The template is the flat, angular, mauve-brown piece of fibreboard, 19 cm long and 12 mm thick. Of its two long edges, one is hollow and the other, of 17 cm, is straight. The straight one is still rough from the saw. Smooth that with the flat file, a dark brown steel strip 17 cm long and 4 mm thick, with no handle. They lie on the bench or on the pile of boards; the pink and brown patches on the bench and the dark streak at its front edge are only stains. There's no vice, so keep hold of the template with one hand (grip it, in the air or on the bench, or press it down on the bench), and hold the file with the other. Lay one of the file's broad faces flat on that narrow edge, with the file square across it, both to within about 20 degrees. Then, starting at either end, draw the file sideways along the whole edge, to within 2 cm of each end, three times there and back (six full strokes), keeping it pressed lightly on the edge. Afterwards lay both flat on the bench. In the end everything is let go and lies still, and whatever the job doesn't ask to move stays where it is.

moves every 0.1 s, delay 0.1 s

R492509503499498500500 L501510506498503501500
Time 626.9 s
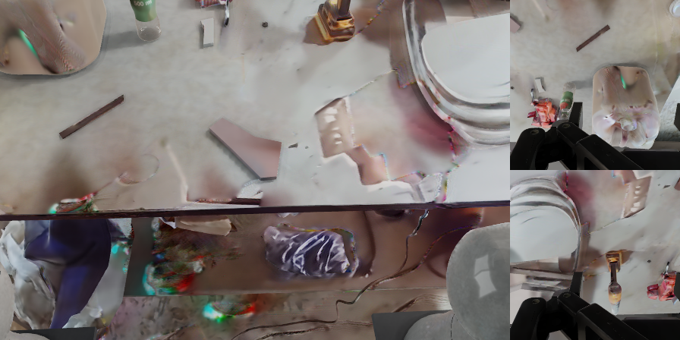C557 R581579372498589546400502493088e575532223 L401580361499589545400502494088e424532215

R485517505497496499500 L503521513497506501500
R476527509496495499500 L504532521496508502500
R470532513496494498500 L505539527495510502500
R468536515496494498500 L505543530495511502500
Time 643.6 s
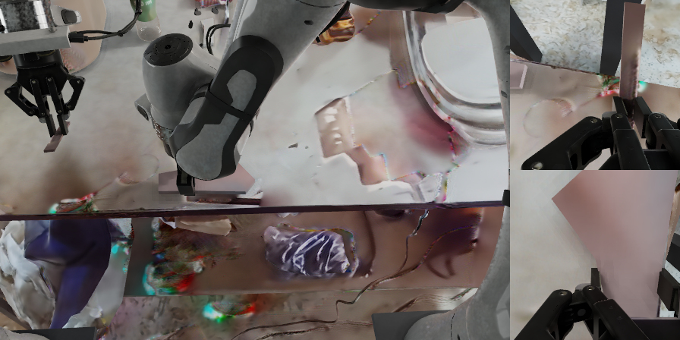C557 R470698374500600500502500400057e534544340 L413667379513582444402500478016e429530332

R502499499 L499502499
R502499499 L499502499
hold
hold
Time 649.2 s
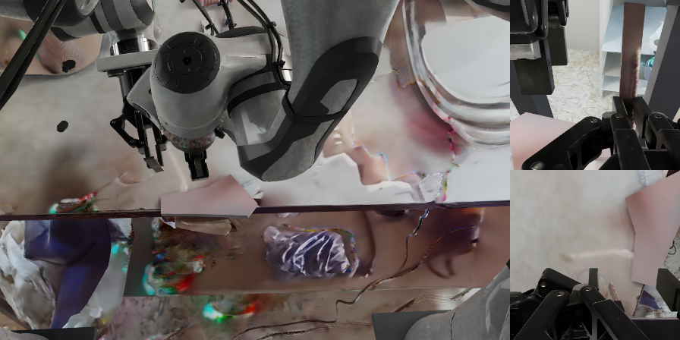C557 R475666370492594532521533408061e540519313 L460674368522539411403504477016e439559349

R509494496 L531503510493500503490
R507494496 L526502509495500503490
R505494497 L522500508496500503490
R503496499 L517500505496501503490
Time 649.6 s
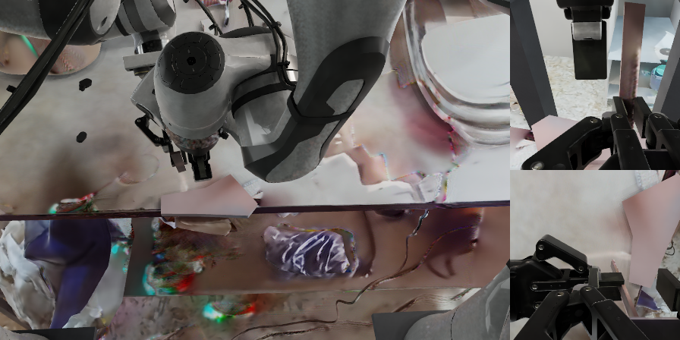C557 R476665368492594532521533408061e541518312 L468675370523537410403503477016e440565350

R502498500 L514500504496501503490
L512501502496501503490
R500502502 L512502501496500504490
R500502502 L512502501496500504490
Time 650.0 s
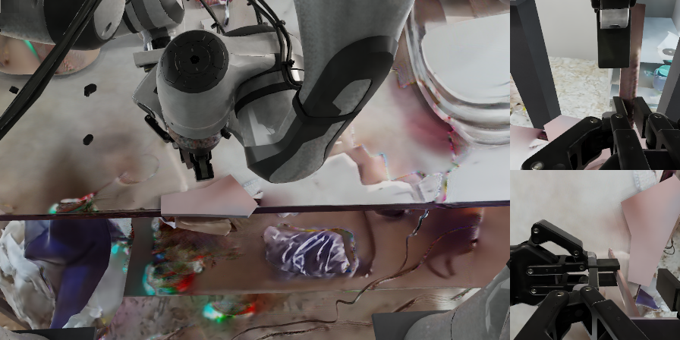C557 R477664368492594533521534408061e542517311 L472674372523536410403504477016e441567351

R499502502 L512501501496501504490
R499502501 L511501500496501504490
R499502501 L508501500497501504490
R498502501 L505501499497501504490
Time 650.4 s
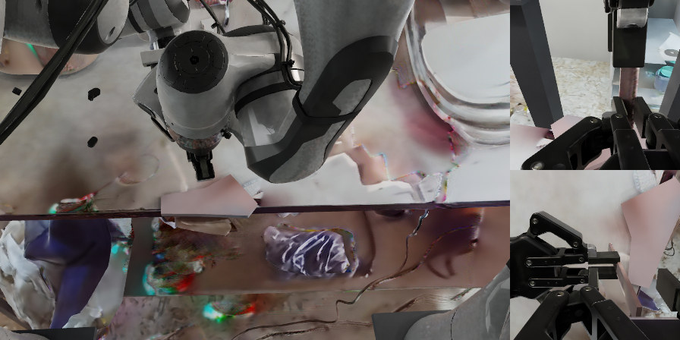C557 R477664368492594533521534408061e542517311 L474674372523536410403504477016e441568351

R498502501 L503501498497501503490
R498502501 L502501498496501503490
R498502501 L502501498496501503490
R498502501 L502502498497501503490
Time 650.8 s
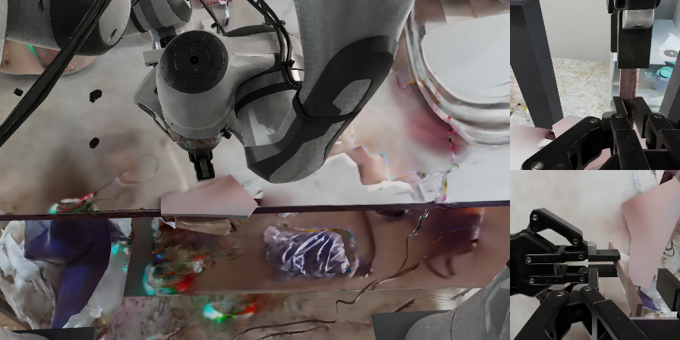C557 R477664368492594533521534408061e542517311 L475674372522535409403502477016e442569351

R498502501 L501502499
R499502501
R499502500
hold
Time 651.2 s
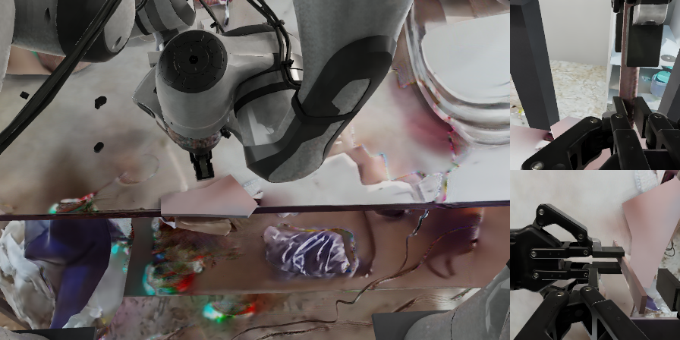C557 R477665369492594533521534408061e541517311 L476675372521534408403500477016e442571351

hold
hold
hold
hold
R500499500500500500460
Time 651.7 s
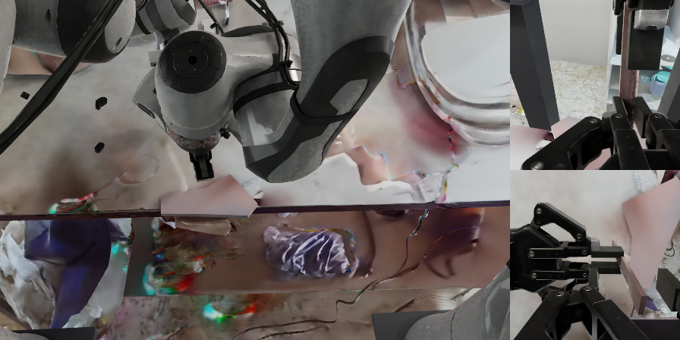C557 R477665369492594533521533408061e541518312 L476675372521534408403500477016e442571351

R500499500500500500460
R500499500500500500460
R500499500500500500460
R500499500500500500462
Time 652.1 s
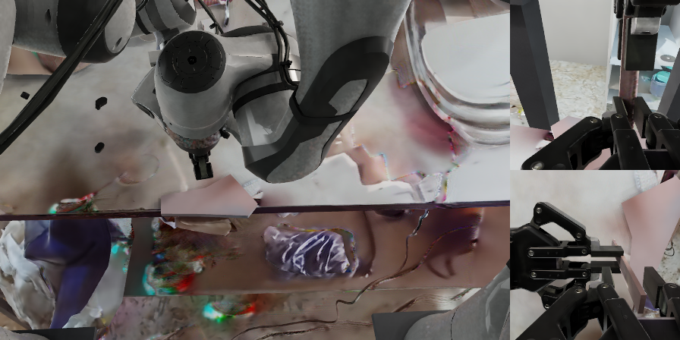C557 R477665368492594532521533408027e541518312 L476675372521534408403500477016e442571351

R501499500500500500473
R501500500500500500484
R501499501501500500494
R501499501501500500495
